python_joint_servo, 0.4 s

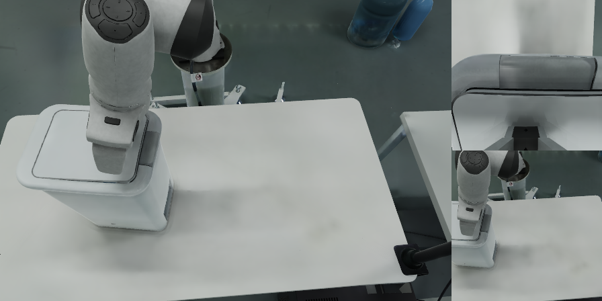R joints -20 10 6 -103 -17 113 -40, 582 -187 357, -6 -25 -97, 98 -20 -1, 0. Camera 915 -42 859, -47 8 -88, 15 99 1
arm.servo_j([-0.342, 0.175, 0.111, -1.805, -0.304, 1.965, -0.693])
arm.gripper.move(0.000)

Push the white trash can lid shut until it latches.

arm.servo_j([-0.340, 0.191, 0.110, -1.819, -0.314, 1.987, -0.678])
